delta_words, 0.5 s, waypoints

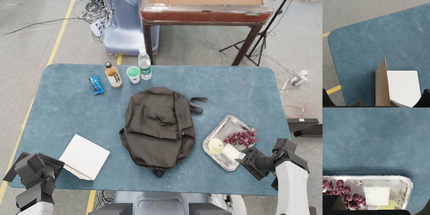R 348 808 107, -16 98 12, -68 -2 -73, 48. L -448 751 46, -57 74 35, 44 -8 90, 50. Camera 885, -1 92 39, 100 1 0

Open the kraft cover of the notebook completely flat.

R right 0 tipaway 0 close 1 L right 1 down 3 near 2 tipnear 1 close 1
